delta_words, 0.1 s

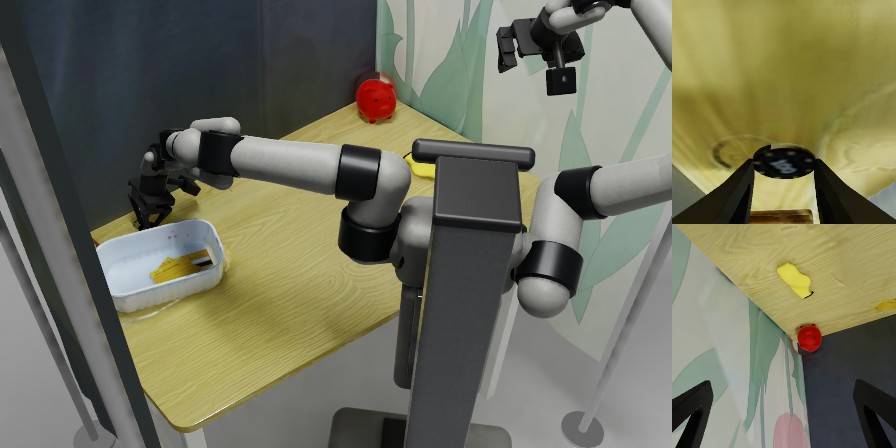R 332 591 1069, -11 87 49, -98 -1 -20, 89. L -420 1015 1122, -27 94 -19, 59 1 -81, 38. Base. Camera 1031, 0 67 74, 100 0 0

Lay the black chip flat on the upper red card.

R right 0 tipaway 0 L right 3 up 22 away 3 tipaway 0 close 8 B500500500
